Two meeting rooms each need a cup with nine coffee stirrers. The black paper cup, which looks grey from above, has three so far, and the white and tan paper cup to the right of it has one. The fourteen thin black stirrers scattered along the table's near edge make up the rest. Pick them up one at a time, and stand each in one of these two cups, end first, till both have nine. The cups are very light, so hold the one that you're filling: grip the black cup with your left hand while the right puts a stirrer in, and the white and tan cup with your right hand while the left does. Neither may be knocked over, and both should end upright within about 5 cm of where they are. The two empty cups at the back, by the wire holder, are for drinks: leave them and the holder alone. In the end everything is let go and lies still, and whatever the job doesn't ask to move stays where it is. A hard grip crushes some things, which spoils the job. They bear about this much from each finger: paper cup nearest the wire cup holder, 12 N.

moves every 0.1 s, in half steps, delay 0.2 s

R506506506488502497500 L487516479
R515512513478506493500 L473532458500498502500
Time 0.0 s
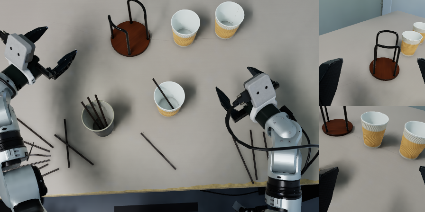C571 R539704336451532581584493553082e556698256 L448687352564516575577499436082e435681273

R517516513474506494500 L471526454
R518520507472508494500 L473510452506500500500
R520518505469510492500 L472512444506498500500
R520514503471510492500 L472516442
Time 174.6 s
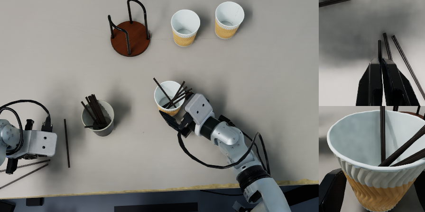C571 R504725330425525561563500578062e552697261 L428729298517598495495496400003e418667257

L505488512
L503488512
L503490508
L500494506
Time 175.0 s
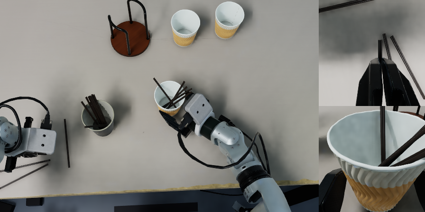C571 R504725330425525561563500578062e552697261 L428727299518598496495496400003e418666257

L500496504
hold
hold
hold
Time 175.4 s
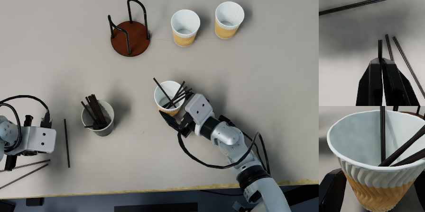C571 R504725330425525561563500578062e552697261 L429726299519598497495498400003e418665257

hold
L520466527511496491498
L539434554521492483498
L554410569528488474499
L558408566530486470498
L562408562530488466498
L562408562530488466498
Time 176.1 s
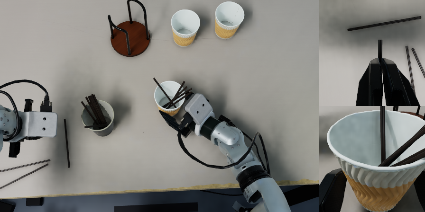C571 R504725330425525561563500578062e552697261 L435715309528595511500511401003e418663258

L568410562530488466499
L576416557528490464498
L584424553526492462499
L589428550526494460499
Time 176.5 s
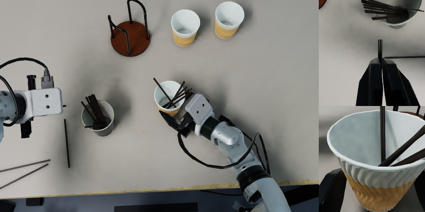C571 R504725330425525561563500578062e552697261 L446700319544585530511528405003e419661260

L587438543522496463499
L580448535518498467499
L570456528514498471499
L572460524514498471499
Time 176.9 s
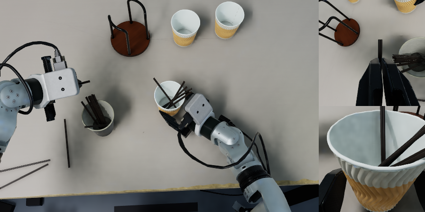C571 R504725330425525561563500578062e552697261 L461689328560568542522537410003e422662264

L575460521514498469499
L573464519512500471499
L575472513508500469499
L579478511506498468499
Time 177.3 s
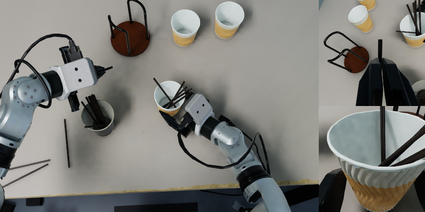C571 R504725330425525561563500578062e552697261 L473683332570553548530539413003e425665268

L577482507504498470499
L578486501504500470499e529540520
L580488497502500468499e533546518
L574488495502500470499
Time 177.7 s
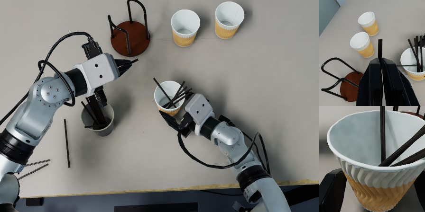C571 R504725330425525561563500578062e552697261 L487680334578539550537536414003e429669272

L570486496502496470499
L575492489498496468499
L569494486498498470498
L563508486494494470498
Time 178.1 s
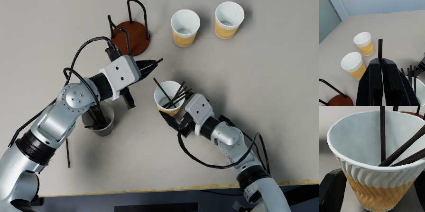C571 R504725330425525561563500578062e552697261 L500680334583524551544527415003e435677274

L563524484490490471498
L555522482490494475498
L525538490491490487498
L500556498490486495498
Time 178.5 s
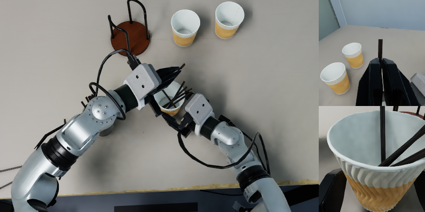C571 R504725330425525561563500578062e552697261 L511684332583513554552514416003e441685274

L494570500488484499498
L498546500494490498498
L502538496498494500498
L504534494498494500498
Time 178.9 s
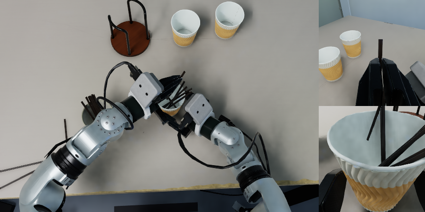C571 R504725330425525561563500578062e552697261 L510694332578515560561504421003e443690271

L505536492496494502498
L507528492
L507522492500498502498
L507518492500500500498
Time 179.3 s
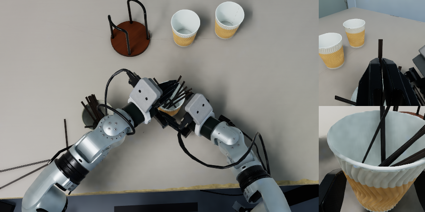C571 R504725330425525561563500578062e552697261 L509701332575518564565502424003e443693269

L509514491500500500498
L509514491500500500498
L509514489500500500498
L509514489500500500498
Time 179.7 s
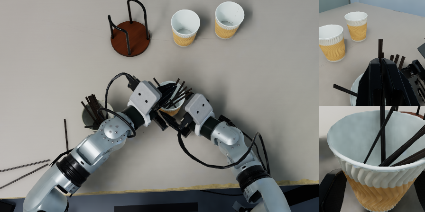C571 R504725330425525561563500578062e552697261 L508704332573519566567501426003e444694268

L511506491
L513500491
L513498491
L513496491
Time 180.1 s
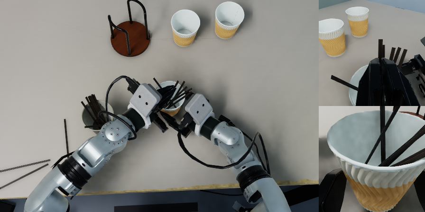C571 R504725330425525561563500578062e552697261 L508707332572520567568501427003e444695267

L513496491
L511496491
L509496491
L508496494
L504498498
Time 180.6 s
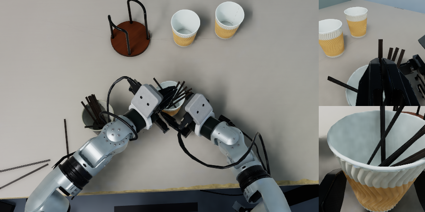C571 R504725330425525561563500578062e552697261 L509707331572520566568501426003e444695267

hold
hold
hold
L500500500500500500531
L500500500500500500531
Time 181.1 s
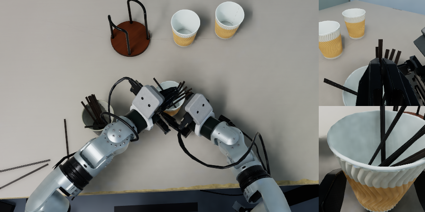C571 R504725330425525561563500578062e552697261 L509706331573519566567501426003e444696267

L500500500500500500522
hold
hold
hold
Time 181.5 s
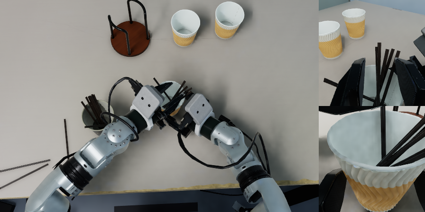C571 R504725330425525561563500578062e552697261 L510706331573519566567501426032e444695267

hold
L496480496508510507500
L492460493519522515500
L487450485525530522500
L489454481526532524500
L486464475526532526500
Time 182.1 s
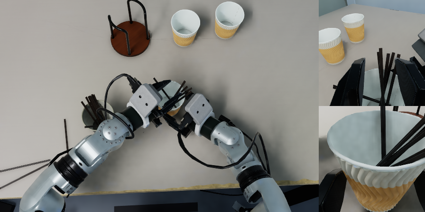C571 R504725330425525561563500578062e552697261 L508703330576519562561510422033e442693268

L484470471524532527500
L482478467524532527500
L480484463522532527500
L477494459522532527500
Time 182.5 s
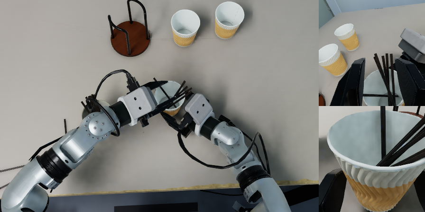C571 R504725330425525561563500578062e552697261 L505697326584524549542530414033e435686269

L475498457520532529500
L475502457520532529500
L475506455520532529500
L473512456518532529500
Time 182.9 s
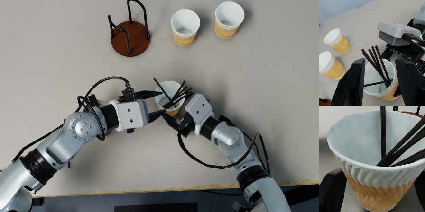C571 R504725330425525561563500578062e552697261 L501696318587533535518545413033e430681268

L471514454518532529500
L467516454518532531500
L465516454518532531500
L463520456516532531500
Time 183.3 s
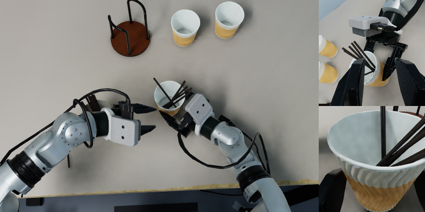C571 R504725330425525561563500578062e552697261 L497699310586546521492555417033e426677266

L461522456514532531500
L455526461514530533500
L451528461514530533500
L448532465514528533500
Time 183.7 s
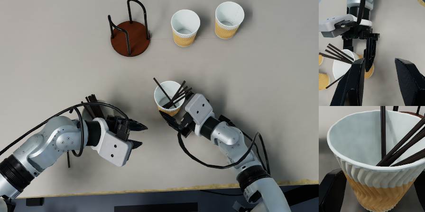C571 R504725330425525561563500578062e552697261 L490703302579560509465558427033e423674263

L444534467514528535500
L438538474512526535500
L434540476510526537500
L431540484510524537500
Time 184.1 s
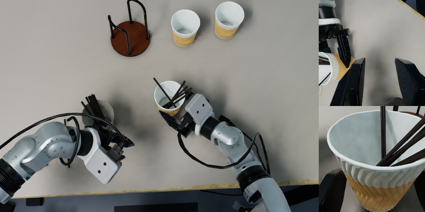C571 R504725330425525561563500578062e552697261 L482708295566575501440554441033e420671260

L427542489511524539500
L426540497511522539500
L422538501511522539500
L420536509511520541500
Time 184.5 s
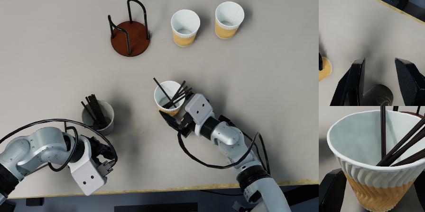C571 R504725330425525561563500578062e552697261 L471715291548587496421542456033e419669259

L419534513511520541500
L445522512508510528500
L451520513506508524500
L453518517506508524500
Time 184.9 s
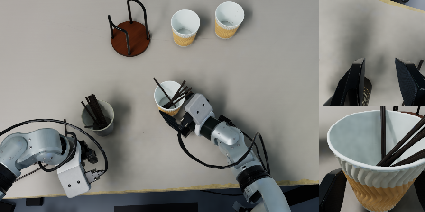C571 R504725330425525561563500578062e552697261 L459721292527596497408525471033e419669259

L451518519506508526500
L465512514505504518500
L471508514503502516500
L473506514503502514500
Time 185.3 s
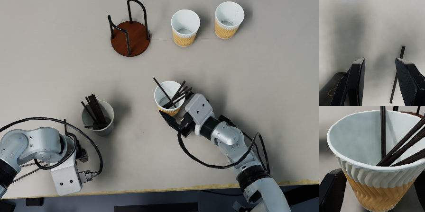C571 R504725330425525561563500578062e552697261 L453724294514599499403513478033e420669261

L473506514503502514500
L473506512503502512500
L477506511503502512500
L477504511503500510500
